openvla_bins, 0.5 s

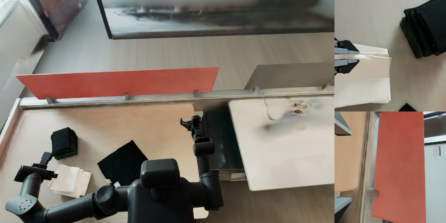R 156 32 1355, -20 -65 73, 98 -17 12, 107. L -738 422 1220, 3 39 92, 98 15 -10, 9. Camera 1402, 0 -52 -85

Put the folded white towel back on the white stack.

128 128 128 128 128 128 255 117 135 142 128 128 128 0
